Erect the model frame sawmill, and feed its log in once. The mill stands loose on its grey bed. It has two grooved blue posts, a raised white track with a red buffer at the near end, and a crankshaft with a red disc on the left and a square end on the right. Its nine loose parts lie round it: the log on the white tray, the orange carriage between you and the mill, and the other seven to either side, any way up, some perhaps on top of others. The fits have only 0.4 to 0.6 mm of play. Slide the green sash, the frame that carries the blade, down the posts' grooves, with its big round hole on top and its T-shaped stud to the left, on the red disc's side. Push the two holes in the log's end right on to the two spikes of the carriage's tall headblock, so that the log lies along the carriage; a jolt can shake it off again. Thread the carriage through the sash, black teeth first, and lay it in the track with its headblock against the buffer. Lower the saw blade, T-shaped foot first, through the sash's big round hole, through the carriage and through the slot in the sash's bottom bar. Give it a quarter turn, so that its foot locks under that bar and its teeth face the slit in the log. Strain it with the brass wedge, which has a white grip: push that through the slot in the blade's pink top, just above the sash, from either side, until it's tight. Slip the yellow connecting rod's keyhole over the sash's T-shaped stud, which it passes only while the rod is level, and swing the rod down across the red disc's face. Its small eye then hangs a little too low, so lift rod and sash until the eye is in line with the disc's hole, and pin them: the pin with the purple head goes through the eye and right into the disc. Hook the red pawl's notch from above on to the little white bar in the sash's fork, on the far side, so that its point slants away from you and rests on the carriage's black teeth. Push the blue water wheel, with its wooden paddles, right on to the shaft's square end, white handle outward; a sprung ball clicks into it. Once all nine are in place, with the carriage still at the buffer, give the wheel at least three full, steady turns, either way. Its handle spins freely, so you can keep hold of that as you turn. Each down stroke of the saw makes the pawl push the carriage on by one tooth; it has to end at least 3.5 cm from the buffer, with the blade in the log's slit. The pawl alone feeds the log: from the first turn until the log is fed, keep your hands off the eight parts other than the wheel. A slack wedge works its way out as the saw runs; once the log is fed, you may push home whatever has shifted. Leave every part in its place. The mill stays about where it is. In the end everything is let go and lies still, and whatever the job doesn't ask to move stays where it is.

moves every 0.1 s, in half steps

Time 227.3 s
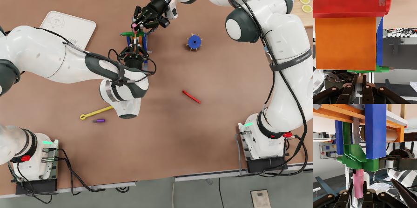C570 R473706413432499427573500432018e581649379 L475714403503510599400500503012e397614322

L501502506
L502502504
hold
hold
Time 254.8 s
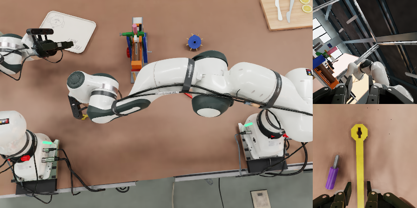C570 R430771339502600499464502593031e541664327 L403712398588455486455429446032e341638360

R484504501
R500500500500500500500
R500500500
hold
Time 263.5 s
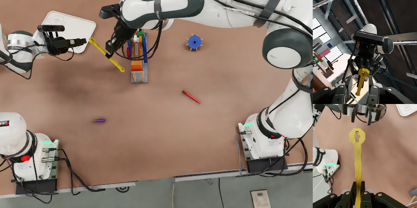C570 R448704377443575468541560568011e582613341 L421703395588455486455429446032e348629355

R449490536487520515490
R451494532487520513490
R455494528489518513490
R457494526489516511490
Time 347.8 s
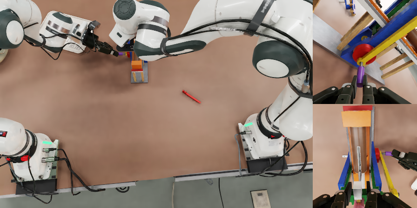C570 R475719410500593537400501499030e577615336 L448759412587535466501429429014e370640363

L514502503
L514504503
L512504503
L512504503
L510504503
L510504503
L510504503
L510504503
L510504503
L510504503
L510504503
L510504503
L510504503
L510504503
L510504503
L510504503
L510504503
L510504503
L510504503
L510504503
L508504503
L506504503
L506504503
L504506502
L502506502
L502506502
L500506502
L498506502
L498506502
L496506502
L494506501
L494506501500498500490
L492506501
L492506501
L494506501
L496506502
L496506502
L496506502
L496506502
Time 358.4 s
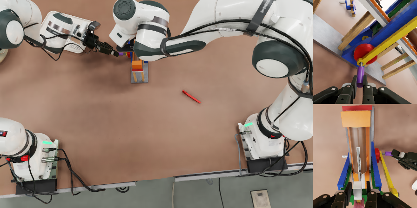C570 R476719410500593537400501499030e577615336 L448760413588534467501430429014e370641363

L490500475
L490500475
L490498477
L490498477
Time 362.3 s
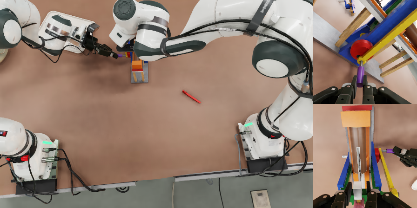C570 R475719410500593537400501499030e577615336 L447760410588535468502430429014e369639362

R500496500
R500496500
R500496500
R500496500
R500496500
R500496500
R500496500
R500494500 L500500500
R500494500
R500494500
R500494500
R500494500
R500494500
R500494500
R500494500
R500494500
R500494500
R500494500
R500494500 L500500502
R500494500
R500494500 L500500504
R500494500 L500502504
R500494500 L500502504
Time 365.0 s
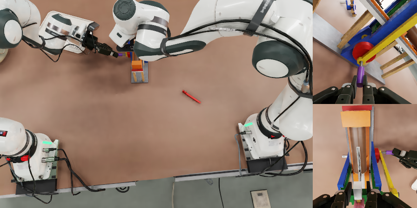C570 R475719410500593537400501499030e577615336 L447760412588535468502430429014e369640362

R500494500 L500500504
R500494500 L500502504
R500494500 L498502504
R500494500 L498502504
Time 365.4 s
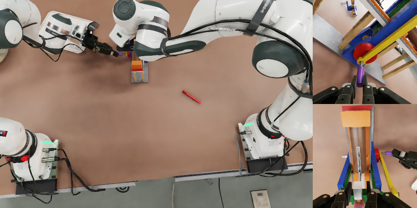C570 R475719410500593537400501499030e577615336 L447760412588534468502430429014e369640362

R500494500 L498500504
R500494500 L500500502
R500494500
R500494500 L502502498
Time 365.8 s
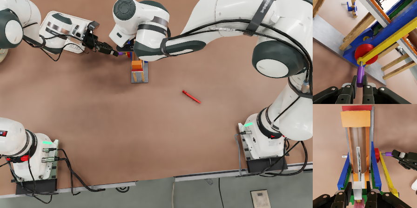C570 R475719410500593537400501499030e577615336 L447760413588534468502429429014e369640363

R500494500 L502502498
R500494500
R500494500
R500494500
R500494500 L502500496
R500494500 L502500496
R500494500 L502500496
R500494500 L502500496
R500494500
R500494500
R500494500
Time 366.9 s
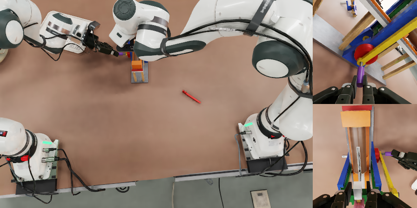C570 R475719410500593537400501499030e577615336 L448760413588535468502429429014e370641363

R500494500
R500494500
R500494500
R500494500
R500494500
R500494500 L502500500
R500494500
R500494500
R500494500 L502500502
R500494500 L502500502
R500494500 L504500502
R500494500 L504500502
R500494500 L506500503
R500494500 L506502503
R500494500 L508502503
R500494500 L508502501
R500496500 L510502501
R500496500 L510502501
R502496500 L510502501
R502496500 L510502501
R500496500 L510502501
R500496500 L508502501
R502496500 L508502501
R502496500 L508502501
R502496500 L508502501
R502496500 L508502501
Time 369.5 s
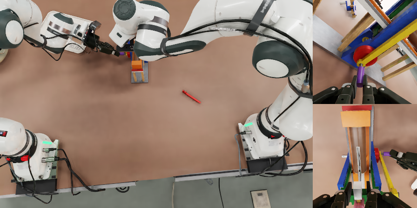C570 R475719410500593537400501499030e577615336 L449759413588535467501430429014e370641363

R502496500 L506502501
R502496500
hold
L496502502
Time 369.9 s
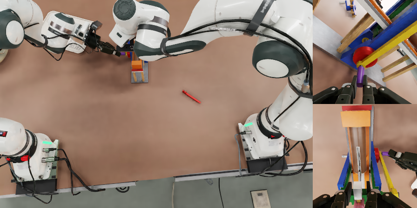C570 R475719410500593537400501499030e577615336 L450759413588535467501430429014e370641363

L496502502
L496502502
L496502502
L496502502
L496502502
L494502501
L494502501
L494502501
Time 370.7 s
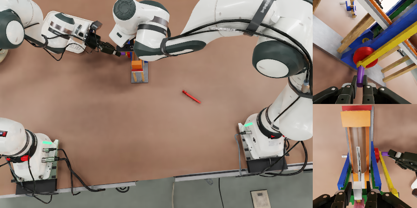C570 R475719410500593537400501499030e577615336 L450759413588535467502429429014e370641363

L494502499
L494502499
L494502499
L494502499
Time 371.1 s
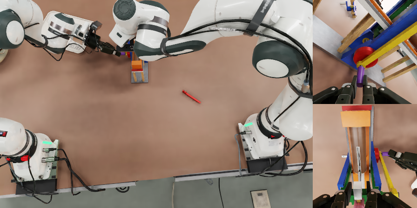C570 R475719410500593537400501499030e577615336 L450760413588534468502429429014e370641363

L496502500
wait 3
L502502500
L506500501
L510502501
L514502501
L516500499
L520500500
L520500500
L520500500
L520500500
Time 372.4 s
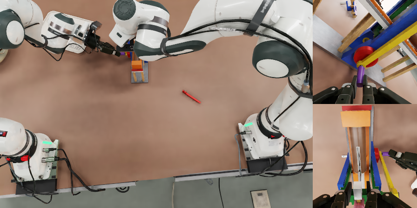C570 R475719410500593537400500499030e577615336 L450760413588534467502429429014e370641363

L520500500
L520500500
L516500501
L508500501
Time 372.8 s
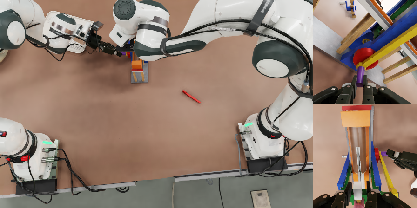C570 R475719410500593537400500499030e577615336 L452760413588535467502429429014e371641363

L506500501
L506500501
L500500502
L496500504
R502496500500500498517 L496500504500502500532
R502496500500500498517 L496500504500502500532
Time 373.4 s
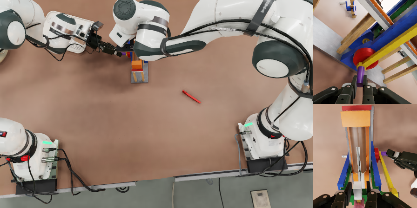C570 R475719410500593537400500499032e577615336 L452760413588535468502430429020e371641363

R502496500500500498517 L496500504500502500532
R502498500500500498511 L496496502500502500520
R514512495 L496492502500502500507
R517518493499500494500 L494490499
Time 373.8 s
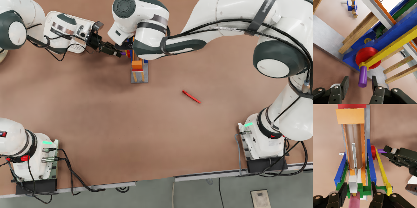C570 R474716411498592538400498498046e577615336 L452761414588535468502430429046e371642363

R515516493499500494500 L494490499
R515516493 L494492495
R512516495 L492492495
R510514495 L493494493
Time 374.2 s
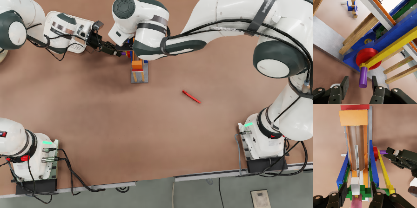C570 R475717410500593538400500499046e577615336 L452761414588535468502430429046e371642363

R506510499 L494492495
R502504500 L494492495
L496492496
L498492496
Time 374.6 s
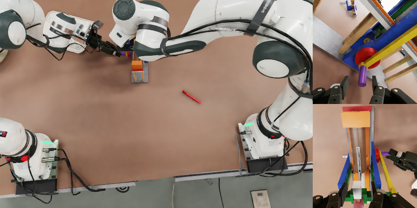C570 R476718410501593537400501499046e577615336 L451760414588535467501430429046e371642363

L498496496
L500498496
L500500496
L500500496
L500500496
L500500496
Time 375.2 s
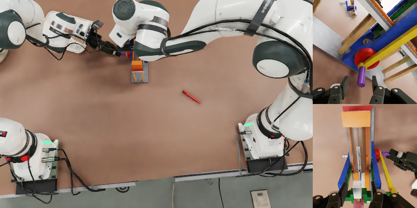C570 R476718410501593537400501498046e577615336 L451760414588535467501430429046e371642363

hold
hold
hold
hold
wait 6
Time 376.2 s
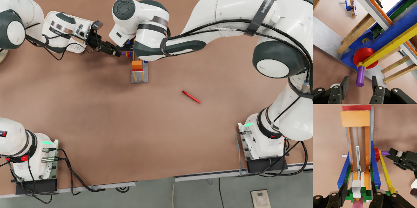C570 R475718410500593538400501498046e577615336 L451760413588535467501429429046e371641363

R501478490 L473494508
R502454480 L446488515
R503432470498506502500 L422478521
R507418463496510504500 L408470522500500496500
R516416455491522509500 L418440517508502483500
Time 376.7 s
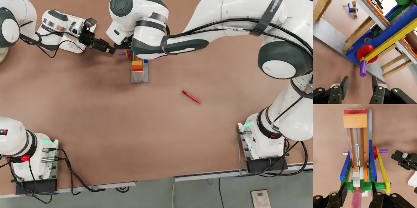C570 R474711408500592538400501498046e579613335 L443758416588535468502430429046e367640363

R523424450485534513500 L437414510517504469500
R531444449483540515514 L466400501521504466482
R535462449483540515514 L487396493523504466482
R535476451485538513514 L505400490521504468483
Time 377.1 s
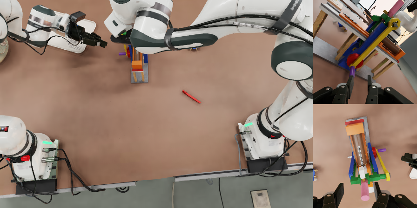C570 R477700403500594533401496512058e584609332 L434745418592524468491435424029e359637361

R543490450485538513500 L519398492521502468500
R549498446485538513500 L525398494521500466500
R555502443485538513500 L526400498519498466500
R561504443485540511500 L526400496519496464500
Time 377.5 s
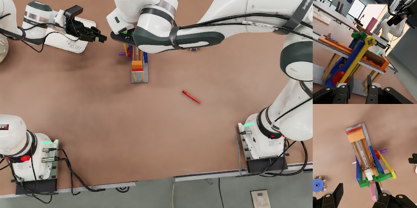C570 R481698398500596528405491530060e588607330 L437729415593512467478446419028e357632358

R565508442485540511500 L526398498519496464500
R565510444485540511500 L526400498519496466500
R565514444485540513500 L530400499519496466500
R567516446485540513500 L532398499519496464500
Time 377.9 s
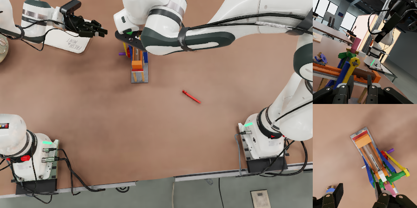C570 R488699393501597523412490546060e594604328 L441715414594501466470457415028e356628355

R567518450485538513500 L534400497519496464500
R567520452485540513500 L536400497519496464500
R564524456485540513500 L536402497521496464500
R562524457487540513500 L536406497519496464500
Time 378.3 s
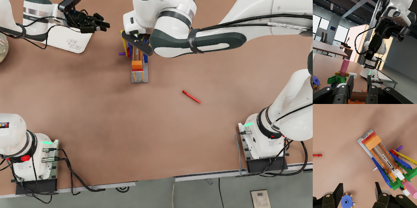C570 R496701388502598518421491560060e600602326 L447701411593489464462470412028e356626353

R562528459487542513500 L540406498519496464500
R564530458487544513500 L542406498519494462500
R560528461489540513500 L538416499519494464500
R566532458489544513500 L540422498522496460500
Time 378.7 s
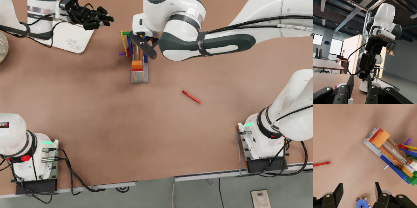C570 R502704384502599514431491572060e604601324 L452690409590479462458483411028e356625352

R570536454487550513500 L542426498524496456500
R577542451485554513500 L532444507517494463500
R581544451485558513500 L519466516510494475500
R580546453487558513500 L508484525504494482500
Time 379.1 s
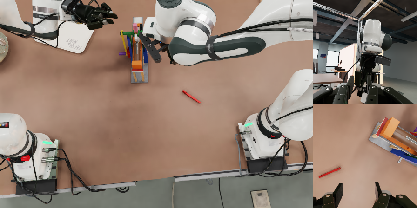C570 R512711378502600508452494587060e610600322 L458682405586470459456497410028e358625352

R580548453487560513500 L501492528501494486500
R579550453487560511500 L499494530501494488500
R579550453487560511500 L499494530501494488500
R574552454489560511500 L500496526501496490500
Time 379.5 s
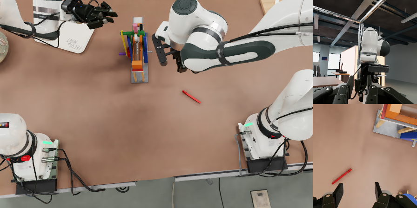C570 R522718373501600502476498597060e616599319 L458681407586468460458499409028e357626353

R572554456489560509500 L500498520501498492500
R568556456489560509500 L501500512
R566556458489560507500 L502500504
R562558459489560507500
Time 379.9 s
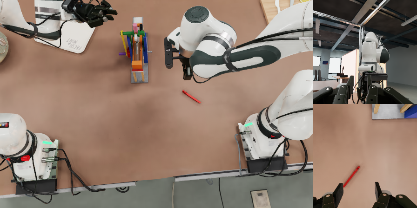C570 R530726368500600498498502600060e619599318 L457681409585465461458500409028e357628355

R558560461490560505500 L502498496
R553562465491560505500 L503498494
R549564466491562505500 L503500494
R541564470494558503500 L503500494
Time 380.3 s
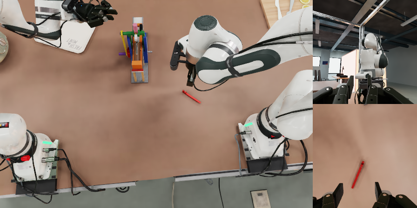C570 R537735364499600494524506597060e620599318 L457681409585464461458500409028e357628355

R534560475494554501500 L503500494
R526556480494546501500
R515540487496534502500
R511538493496530502500
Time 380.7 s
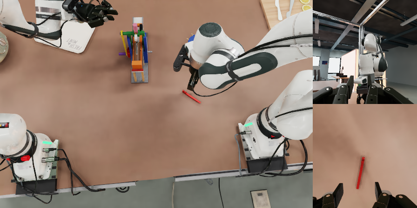C570 R540742361497600492543509590060e618599318 L458681409585465460458500409028e358628355

R509536495498528502500
R507534495498526502500
R509534493498524500500
R509534493498524500500 L500502496
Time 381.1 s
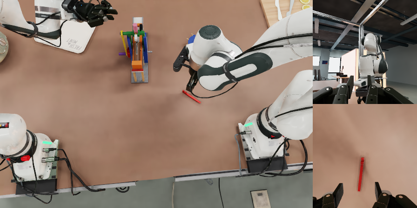C570 R540745360497600491549509587060e615599320 L458681409585465460458501409028e358628355

R509532493498524500500 L500504498
R509532495498524502500
R510526495498520502500
R510520497498516502500
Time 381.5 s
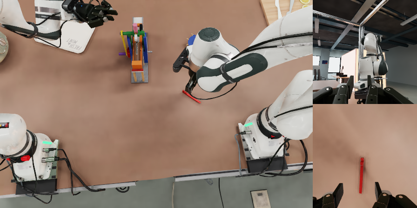C570 R540748360497599490554510584060e613599321 L458681409585465460458500409028e358628355

R510514497498514502500
R508510497500514502500
R508510499500512502500
R508510499500512502500
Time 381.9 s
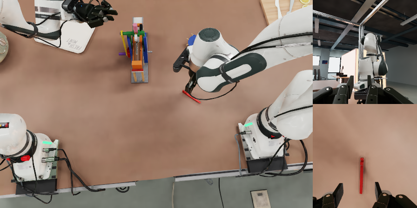C570 R540749360496599490556510582060e612600321 L458681409585465460458500409028e358628355

R508510499500510500500
R508506499500506500500
R504504498
hold
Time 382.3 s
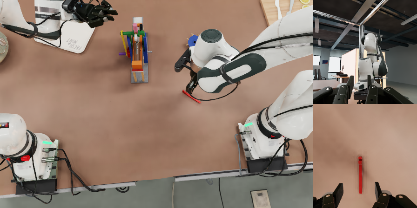C570 R542750360496599490559511580060e612600321 L458681409585465461458500409028e358628355

hold
hold
hold
R490526503498502502467
R483554507498504504467
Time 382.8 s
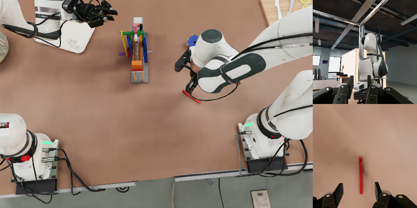C570 R541750360494599490560511579052e611600322 L458681409585466461458500409028e358628355

R481564508498502504467
R484574505498498502483
R484570501496496502500
R480550500496494502500
